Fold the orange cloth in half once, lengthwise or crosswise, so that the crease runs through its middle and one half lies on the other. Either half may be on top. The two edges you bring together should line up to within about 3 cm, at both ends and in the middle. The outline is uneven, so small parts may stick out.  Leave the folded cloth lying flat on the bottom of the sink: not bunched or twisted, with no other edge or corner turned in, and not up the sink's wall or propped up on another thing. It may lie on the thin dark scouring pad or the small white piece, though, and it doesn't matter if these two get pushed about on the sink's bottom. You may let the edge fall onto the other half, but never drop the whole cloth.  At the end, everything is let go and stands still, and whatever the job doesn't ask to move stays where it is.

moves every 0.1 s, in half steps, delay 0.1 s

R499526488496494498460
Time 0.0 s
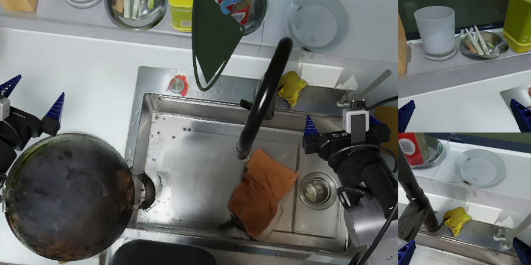C579 R570750313488556582599499515104e587753213 L416754329538529588592498461103e375758210

R496552476490486495460
R497564470487484493460
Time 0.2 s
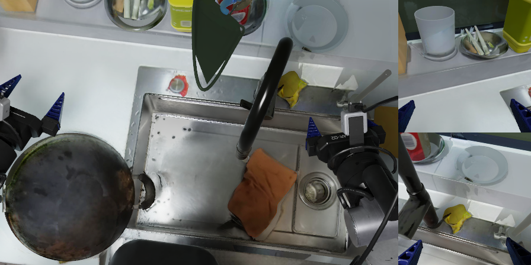C579 R570754312486558580598498519079e587754212 L416754329538529588592498461103e375758210

R499564472489484493460
R495568471488484495471
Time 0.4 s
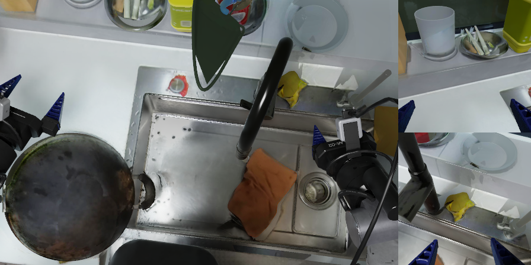C579 R570760309483562577597495525049e586755208 L416754329538529588592498461103e375758210

R498546482490490497488
R496546483490490497500e504498482
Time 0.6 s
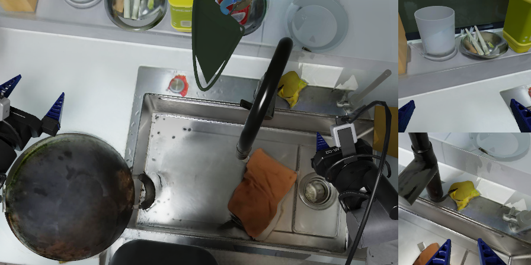C579 R569766306480565573595495530029e586756205 L416754329538529588592498461103e375758210

R494560479489484493500
R492574475487482493500
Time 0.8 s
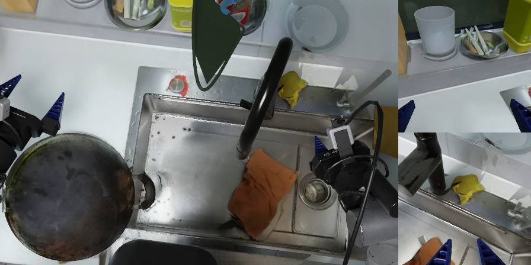C579 R569771304478568570593494535029e586756203 L416754329538529588592498461103e375758210

R495546485492490497500
R493546487490490497500
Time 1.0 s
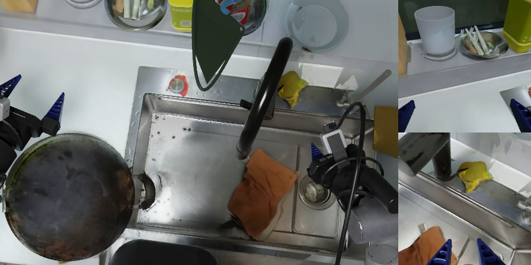C579 R568778302476571566591493541029e586756202 L416754329538529588592498461103e375758210

R489560487489484493500
R490572483487482493500
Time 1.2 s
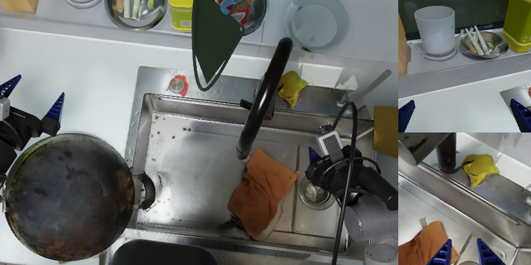C579 R567783301474574562589493545029e586756201 L416754329538529588592498461103e375758210

R495546487490488495500
R495548491490488495500
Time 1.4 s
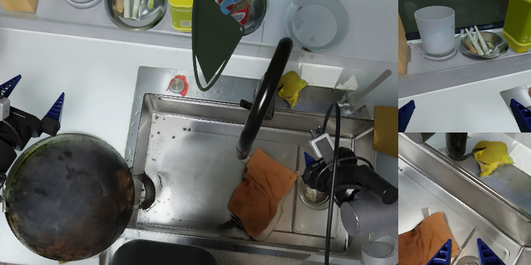C579 R566789299472577558586493551029e585756201 L416754329538529588592498461103e375758210

R491562491489484493500
R487572491487482493500
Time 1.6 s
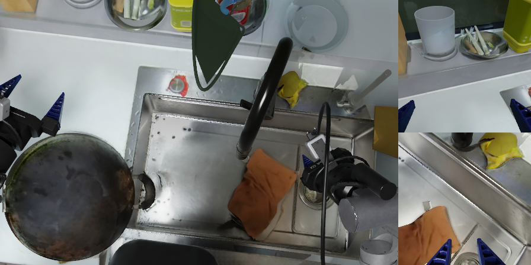C579 R566795298472580553583492556029e585757202 L416754329538529588592498461103e375758210

R490544495492488495500
R490544499492490497500
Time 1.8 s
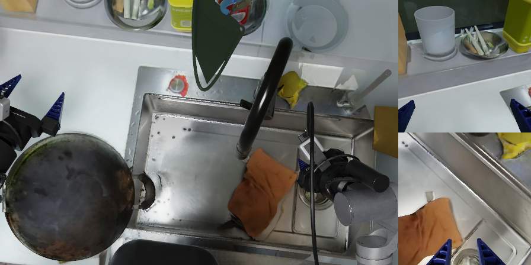C579 R564801297471583548579493561029e585757203 L416754329538529588592498461103e375758210

R488560501489484493500
R484572496487482493500
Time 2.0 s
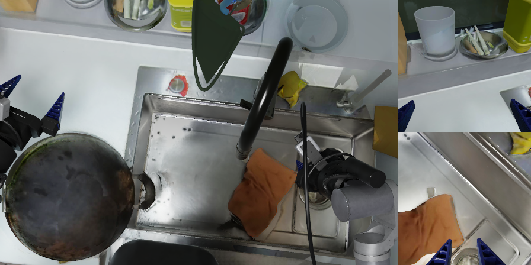C579 R564806297470585544576493565029e585757205 L416754329538529588592498461103e375758210

R488544499492488495500
R488544503490490495500
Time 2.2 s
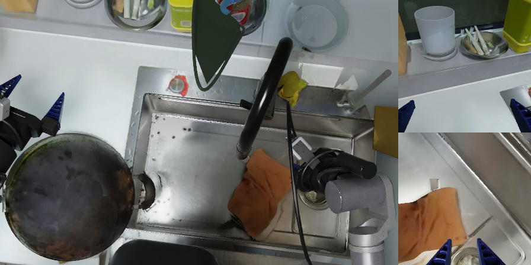C579 R562813297470587539572494569029e584758207 L416754329538529588592498461103e375758210

R485558507489484493500
R481566504488482495500
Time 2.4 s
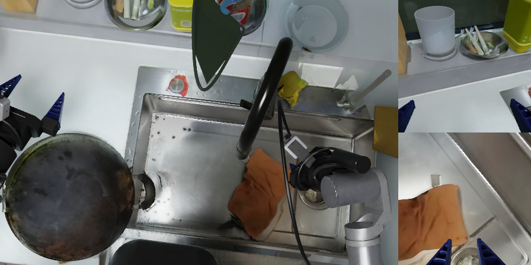C579 R561818297470589535568495573029e583758210 L416754329538529588592498461103e375758210

R488546503492488497500
R489536505492492495500
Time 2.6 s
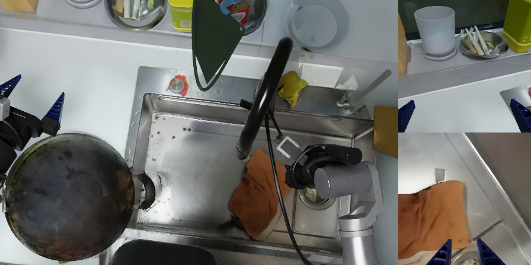C579 R559824297470591529564496577029e581759214 L416754329538529588592498461103e375758210

R491536507492492495500
R487532507494490497500
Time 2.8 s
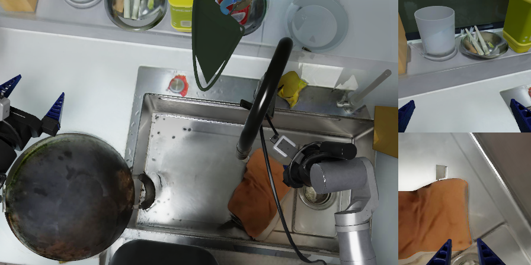C579 R559828298471592526561497579029e580760216 L416754329538529588592498461103e375758210

R493526505496492498500
R493520505496494498500
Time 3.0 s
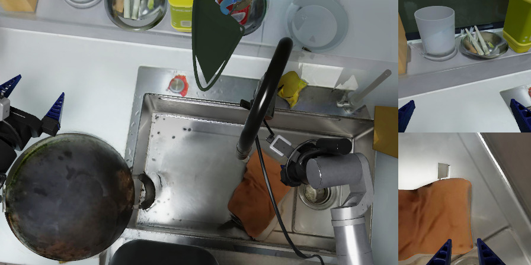C579 R558831298471593523559498581029e579760219 L416754329538529588592498461103e375758210

R496518504
R496514504498498498500
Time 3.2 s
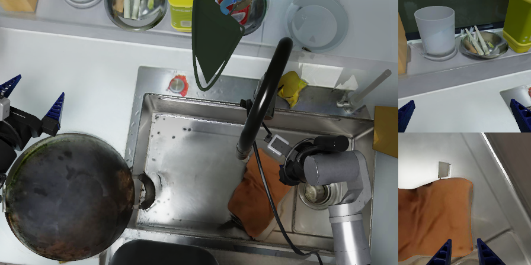C579 R557833299471593522557499582029e578760220 L416754329538529588592498461103e375758210

R496512502498496498500e507490513
R494510503e509488513
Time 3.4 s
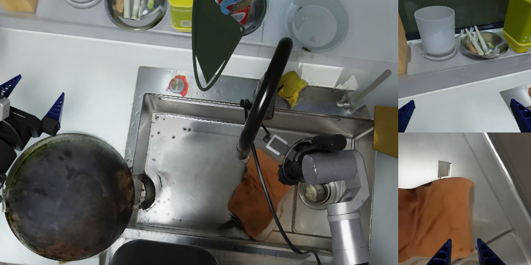C579 R556834299471594521557499582029e578760221 L416754329538529588592498461103e375758210

R500512502496498498500
R498512502496496498500
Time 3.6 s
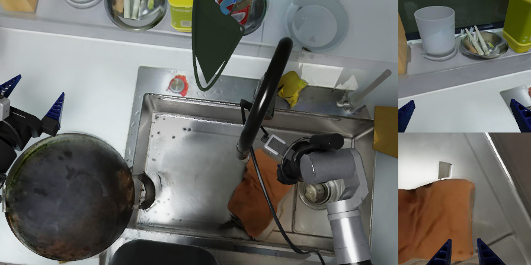C579 R556835299472594520556499583029e579759223 L416754329538529588592498461103e375758210

R498506502
hold
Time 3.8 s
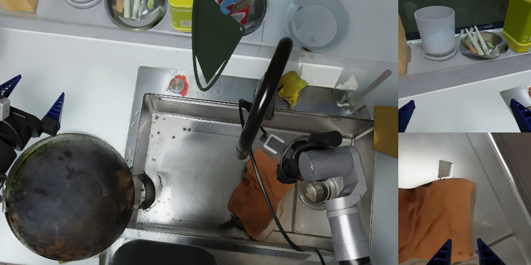C579 R556836300472594519555500584029e578759224 L416754329538529588592498461103e375758210

hold
hold
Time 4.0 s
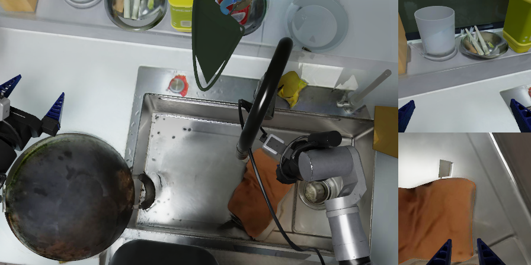C579 R556836299472594518554500584029e578759224 L416754329538529588592498461103e375758210

hold
R504518500
R510538503500500496500
R514554501501502492500
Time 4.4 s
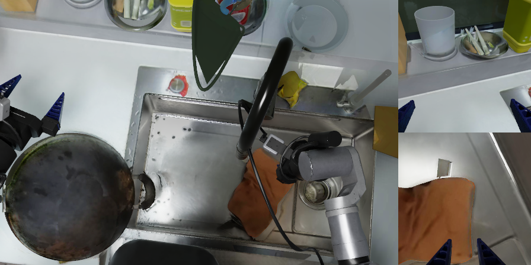C579 R557839300473594519554499584029e578759224 L416754329538529588592498461103e375758210

R512554501501500492500
R508538499e499496510
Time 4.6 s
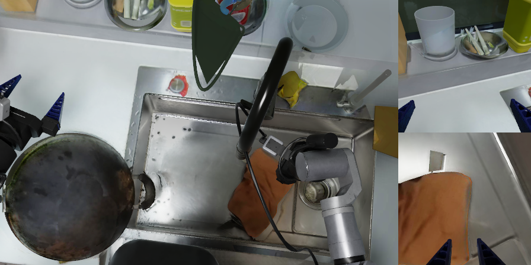C579 R558845300476595519554497584029e576760225 L416754329538529588592498461103e375758210

R506530501e503492510
R508530501500500496500
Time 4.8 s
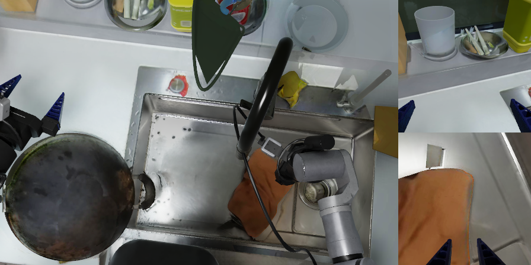C579 R558848300477595519554496584029e576760226 L416754329538529588592498461103e375758210

R504532496
R500524500500500498500
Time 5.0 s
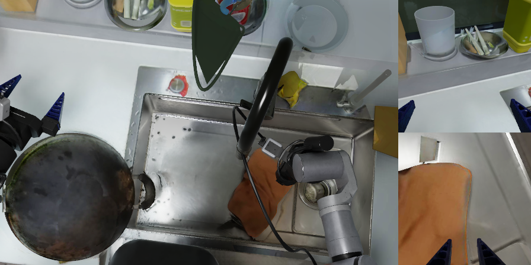C579 R559852300478596519554496584029e575760226 L416754329538529588592498461103e375758210

R504518500
R500514502e505492511
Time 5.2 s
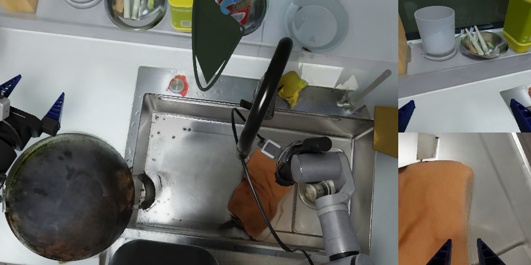C579 R560854300479596519554495584029e574761227 L416754329538529588592498461103e375758210

R502512500e507488511
R506512499
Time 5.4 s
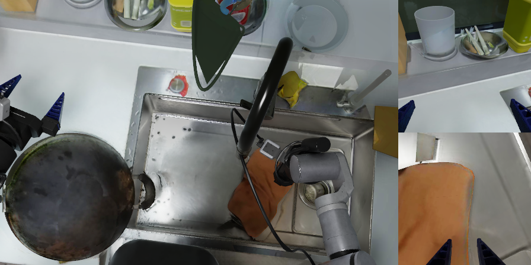C579 R559855300478596519554495584029e574760228 L416754329538529588592498461103e375758210

R502512500
R500508500
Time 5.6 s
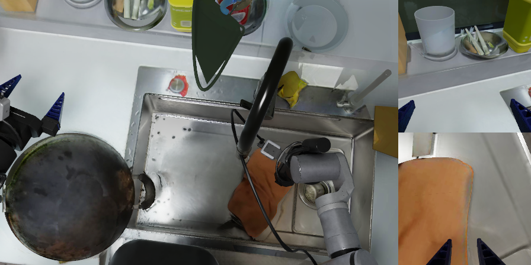C579 R560857300479596519554495584029e575760228 L416754329538529588592498461103e375758210

R498506500
R500508500
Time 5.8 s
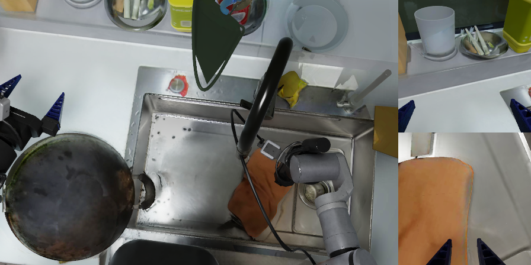C579 R560857300479596519554495584029e574760229 L416754329538529588592498461103e375758210

R498506500500500500471e507490509
R500504498500500500471e509490507
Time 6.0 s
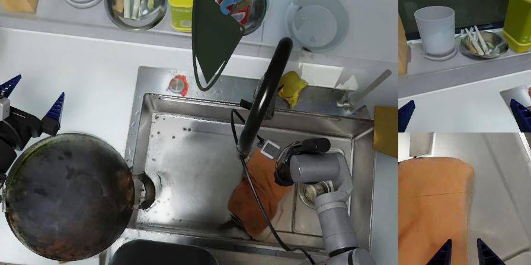C579 R560858301479596520554495584021e574760229 L416754329538529588592498461103e375758210

R502502496498500498486
R500500498498500500491
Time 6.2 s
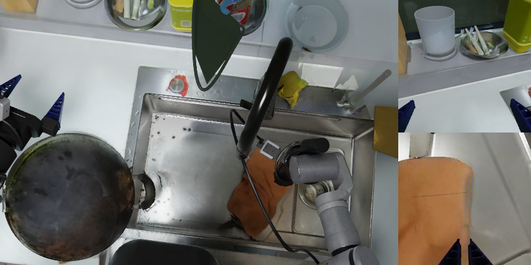C579 R560858301479596520554495584009e575759230 L416754329538529588592498461103e375758210

R500500498500500500491
R500502498500500500491
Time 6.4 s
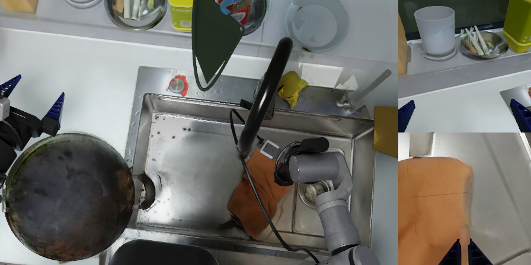C579 R560858300479596519554495584009e575759230 L416754329538529588592498461103e375758210

hold
hold
